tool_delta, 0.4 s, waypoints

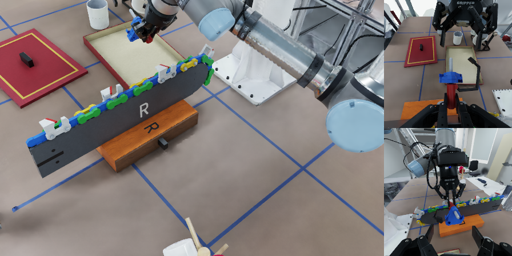R -140 582 997, 40 53 -75, -89 4 -45, 87. L -86 624 891, -31 87 40, 79 0 61, 20. Camera 904, 5 75 66, 100 -7 0

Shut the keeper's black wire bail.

R504488500494505494501 L500500500500500500480
